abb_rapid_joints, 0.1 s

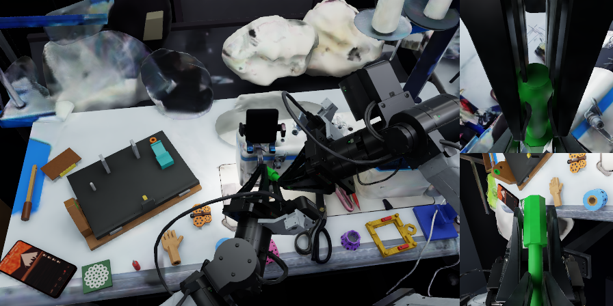R joints 20 72 86 -76 -40 41, 204 -23 304, 12 72 -68, -14 -67 -73, 9. L joints -61 53 18 46 -39 55, 236 3 276, 92 -36 15, -14 -66 -74, 25. Camera -95 109 820, 58 -7 -81, -13 -99 0
T_ROB_R: MoveAbsJ [19.7,71.6,85.6,-76.2,-39.9,41.0], vmax, fine, tool0;
T_ROB_R: g_MoveTo 9.4;
T_ROB_L: MoveAbsJ [-60.6,52.6,17.7,46.2,-38.8,55.2], vmax, fine, tool0;
T_ROB_L: g_MoveTo 24.7;

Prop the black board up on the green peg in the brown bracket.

T_ROB_R: MoveAbsJ [19.6,71.9,85.9,-76.8,-40.3,40.6], vmax, fine, tool0;
T_ROB_R: g_MoveTo 0.0;
T_ROB_L: MoveAbsJ [-60.1,51.9,17.7,45.1,-37.8,55.3], vmax, fine, tool0;
T_ROB_L: g_MoveTo 47.1;
